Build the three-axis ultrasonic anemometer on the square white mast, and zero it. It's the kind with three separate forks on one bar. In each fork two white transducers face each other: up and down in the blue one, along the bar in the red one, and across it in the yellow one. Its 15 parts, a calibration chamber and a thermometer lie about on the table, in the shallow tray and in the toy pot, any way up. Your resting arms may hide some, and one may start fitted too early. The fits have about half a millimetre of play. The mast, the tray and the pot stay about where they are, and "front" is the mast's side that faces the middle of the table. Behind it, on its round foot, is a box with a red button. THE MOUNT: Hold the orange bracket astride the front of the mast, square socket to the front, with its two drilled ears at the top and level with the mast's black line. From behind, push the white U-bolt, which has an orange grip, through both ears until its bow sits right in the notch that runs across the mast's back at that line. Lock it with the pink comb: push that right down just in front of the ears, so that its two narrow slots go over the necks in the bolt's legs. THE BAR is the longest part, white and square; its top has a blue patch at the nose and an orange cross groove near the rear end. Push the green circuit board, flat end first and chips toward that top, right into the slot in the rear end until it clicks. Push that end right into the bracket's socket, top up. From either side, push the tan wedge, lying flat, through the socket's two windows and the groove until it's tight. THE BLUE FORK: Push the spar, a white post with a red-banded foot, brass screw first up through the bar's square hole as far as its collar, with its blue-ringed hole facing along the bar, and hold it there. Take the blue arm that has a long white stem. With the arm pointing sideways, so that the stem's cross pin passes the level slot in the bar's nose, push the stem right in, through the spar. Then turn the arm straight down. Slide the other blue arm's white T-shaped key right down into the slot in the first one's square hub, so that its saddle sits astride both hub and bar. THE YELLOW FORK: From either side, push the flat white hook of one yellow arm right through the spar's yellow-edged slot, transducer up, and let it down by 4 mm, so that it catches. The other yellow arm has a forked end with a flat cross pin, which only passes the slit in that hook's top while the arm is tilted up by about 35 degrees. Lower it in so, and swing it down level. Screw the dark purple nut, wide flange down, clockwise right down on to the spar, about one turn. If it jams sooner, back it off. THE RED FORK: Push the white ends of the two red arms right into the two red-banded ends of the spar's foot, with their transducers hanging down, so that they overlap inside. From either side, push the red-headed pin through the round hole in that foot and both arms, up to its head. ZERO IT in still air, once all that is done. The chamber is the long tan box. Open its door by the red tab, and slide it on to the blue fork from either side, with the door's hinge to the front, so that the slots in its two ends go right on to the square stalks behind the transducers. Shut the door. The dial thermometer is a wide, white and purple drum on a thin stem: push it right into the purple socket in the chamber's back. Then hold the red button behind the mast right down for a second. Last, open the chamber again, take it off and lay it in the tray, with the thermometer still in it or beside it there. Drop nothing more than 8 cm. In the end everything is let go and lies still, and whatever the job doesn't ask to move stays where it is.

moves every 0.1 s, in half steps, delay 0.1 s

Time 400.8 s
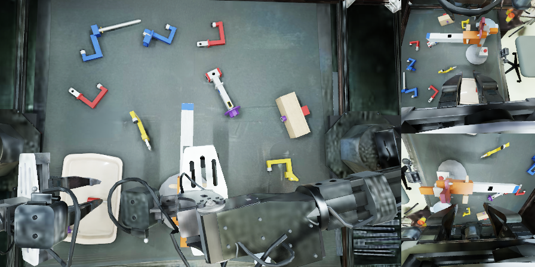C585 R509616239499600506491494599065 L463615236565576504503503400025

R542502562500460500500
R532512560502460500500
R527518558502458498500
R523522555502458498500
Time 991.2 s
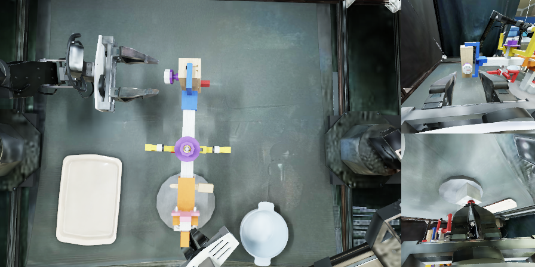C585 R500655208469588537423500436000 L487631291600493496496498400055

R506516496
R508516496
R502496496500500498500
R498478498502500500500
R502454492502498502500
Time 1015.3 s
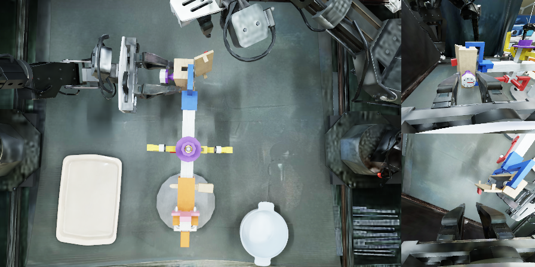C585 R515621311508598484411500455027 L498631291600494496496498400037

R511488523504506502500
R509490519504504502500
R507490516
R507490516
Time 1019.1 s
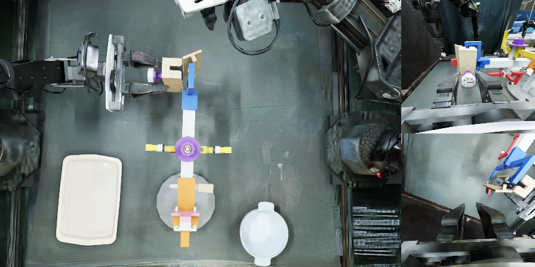C585 R516619314507599485410500457027 L492631291600499496496498400037

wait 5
R506500506500508500500 L490502503
R513498511498514500500 L480500505
R521498517498522500500 L475498513
R527496518498528500500 L473494516500502500490
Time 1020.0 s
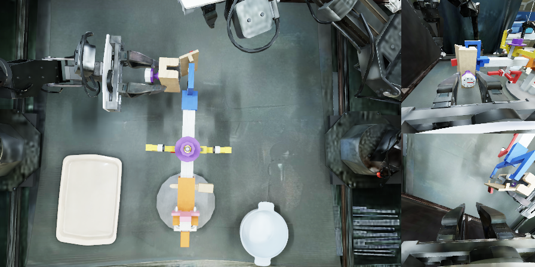C585 R517619315506599485408500461027 L490631292600499496496497400037

R529492514498530500500 L477494519500510500490
R531490510498532500500 L479494523502518500490
R530490504498530498500 L492490531502522498490
R528492498498530498500 L502494538502522500490
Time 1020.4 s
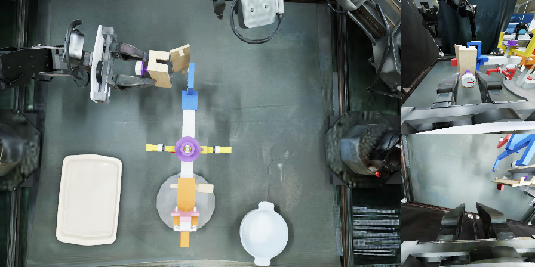C585 R522619319504599483402500479027 L486630295599499489489497401037

R526492492496526500500 L516496537502524500490
R523492491498524500500 L526496537502524500490
R519494491498520500500 L538496534502524500490
R517496487498518500500 L546496533502524500490
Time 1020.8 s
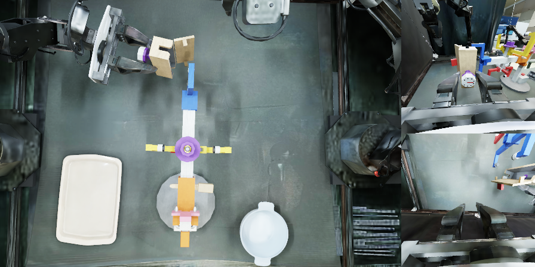C585 R526618319501598482400500495027 L488629300597499475475496403037

R517498487498516500500 L556496529502524500490
R513496487498514500500 L562496528502522500490
R509496489498510500500 L565496518502520500490
R506498494 L563498508502518500490
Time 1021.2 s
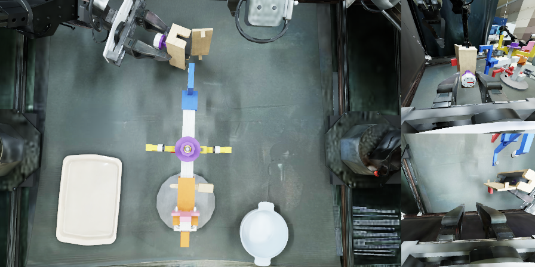C585 R528617318499598482400500503027 L497629306593499463463495407037

R504500494 L554498501502514500490
R502500492 L544498501502510498490
R502500494 L538496500502508498490
R502500494 L534496498502506498490
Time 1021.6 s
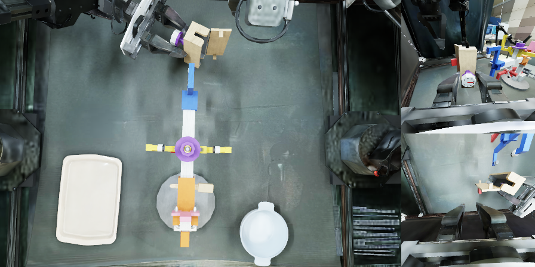C585 R528617318499598482400500505027 L505629307590499456456495411037

R502500494 L528494498
R502500494 L526496496
R502498494 L526496498
L528496498
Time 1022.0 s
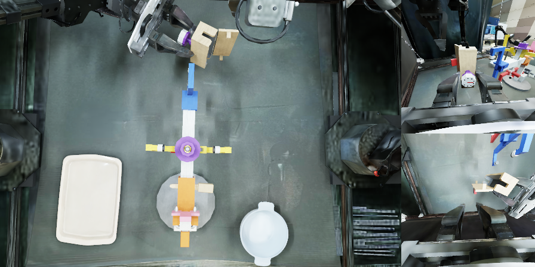C585 R529617318499598481400500505027 L508629307589499454454496411037

L528494498
L520494499
L514494499
L510492499
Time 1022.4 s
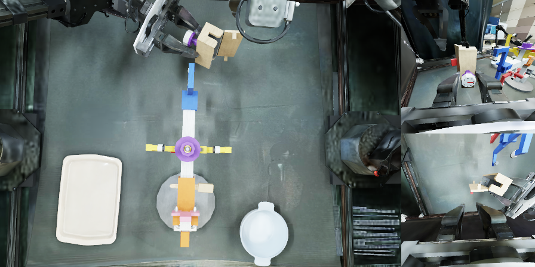C585 R529617317499598481400500505027 L510629307588499453453496412037

L510492499
L510494499
L510490499
L510492499
L510494499
L510492499
L508494500
L506494500
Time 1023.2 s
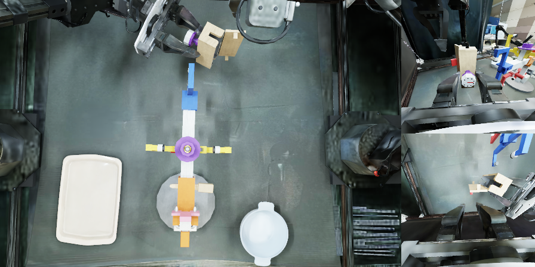C585 R529617317499598481400500506027 L511629307589499454454496412037

L508496498
L506496500
L506498500
L506496500
L506496500
L506498500
L506496500
L506496500
L506498500
L504496498
L504498498
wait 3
R500510494
R499522486498498500500
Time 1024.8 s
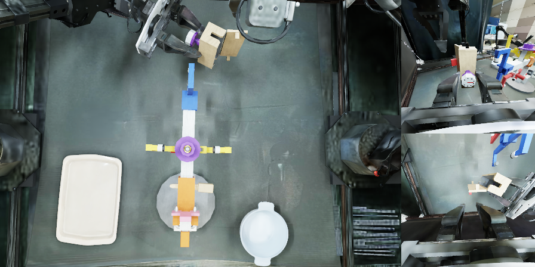C585 R529617317499598481400500506027 L512628306589499454454496412037

R497528482
R495528478498498500500
R495528476
R493524478498498500500
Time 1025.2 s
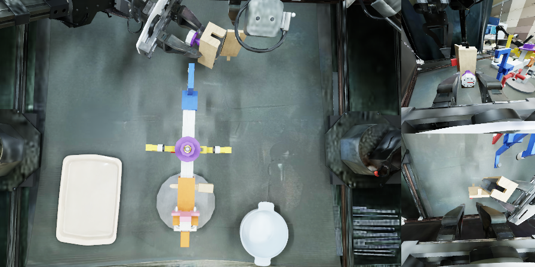C585 R529622315499598480400501506027 L512628306589499454454496412037

R493520482
R497518488
R497516490
R496512494
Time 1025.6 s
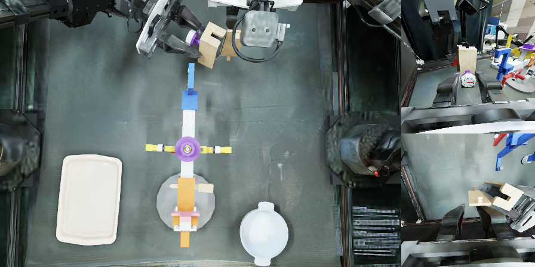C585 R529625313500598479400501505027 L512628306589499454454496412037

R496512494
R496516492
R498514492
R496506494
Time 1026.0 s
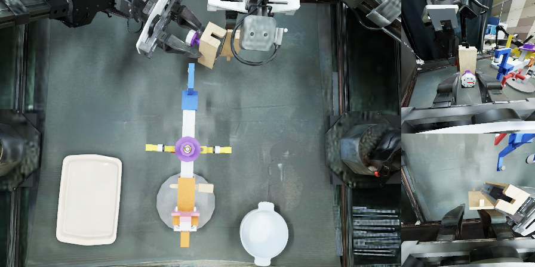C585 R529628312500598479400501506027 L512628306589499454454496412037

R496502496
R496500496
R496500496
R496500496
R496500496
R496500496
R496500496
R496500496
R496500496
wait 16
R500500498498498500473
R500500500500498500473
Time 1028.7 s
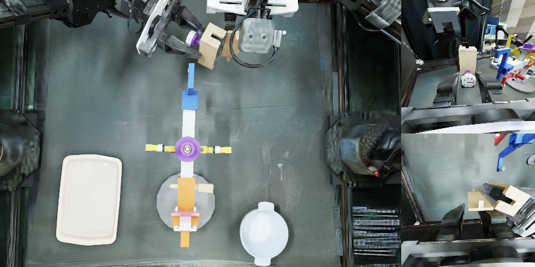C585 R528628312499598479400501505021 L512628306588499453453496412037

R502500502500500500485
R500500504500500500493 L498498504
R500500502500500500494 L498500504
R500500502500500502493
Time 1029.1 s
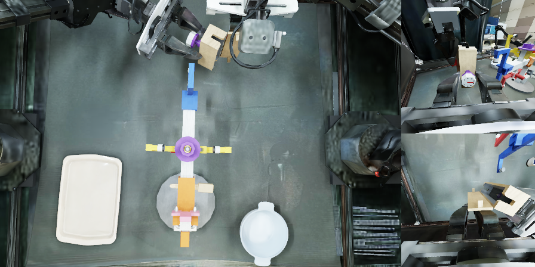C585 R528628311500598479400501505007 L512628306588499453453496412037

R500502504
L498500504
L498498504
L498498504
hold
L498498504
L498500504
L498498504
L498498504
hold
R502498496498516498494
R506500492500534498494
